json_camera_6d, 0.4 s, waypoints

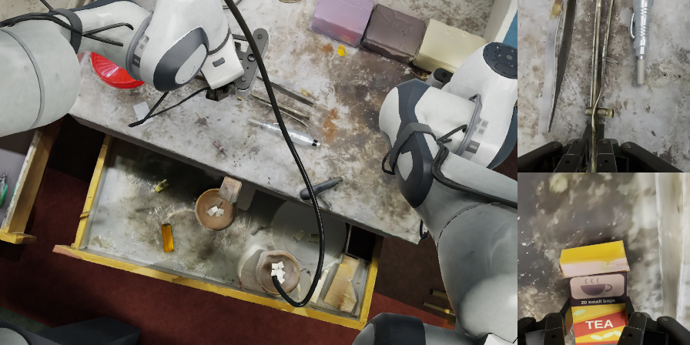R 314 -34 984, -6 35 94, 88 46 -12, 54. L -58 -179 1010, 14 27 95, -33 92 -21, 8. Camera 968, 0 -23 -97
{"right": {"position": [0.314, -0.034, 0.984], "rotation": [0.476, -0.816, 0.329, 0.878, 0.464, -0.119], "gripper": 0.054}, "left": {"position": [-0.058, -0.179, 1.010], "rotation": [0.933, 0.282, -0.223, -0.329, 0.920, -0.214], "gripper": 0.008}}

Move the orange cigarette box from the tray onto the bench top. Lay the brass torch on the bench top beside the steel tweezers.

{"right": {"position": [0.313, -0.036, 0.987], "rotation": [0.478, -0.814, 0.331, 0.876, 0.471, -0.105], "gripper": 0.054}, "left": {"position": [-0.057, -0.175, 1.013], "rotation": [0.935, 0.268, -0.233, -0.320, 0.921, -0.224], "gripper": 0.000}}
